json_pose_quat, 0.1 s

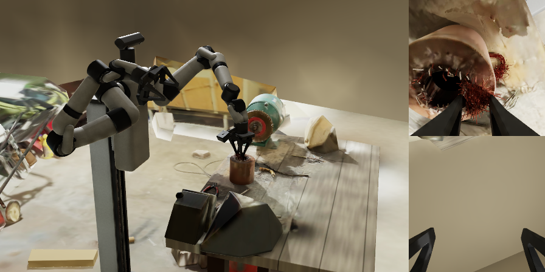R 277 -261 423, 93 0 -38, 13 94 31, 89. L 448 43 105, 0 -1 -100, -84 54 0, 28. Camera 895 -1664 819, -31 89 -34, 94 33 0
{"right": {"position": [0.277, -0.261, 0.423], "rotation": [0.550, 0.142, 0.818, 0.093], "gripper": 0.089}, "left": {"position": [0.448, 0.043, 0.105], "rotation": [0.004, 0.479, -0.878, 0.003], "gripper": 0.028}}

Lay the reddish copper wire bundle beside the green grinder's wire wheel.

{"left": {"position": [0.448, 0.044, 0.107], "gripper": 0.000}}
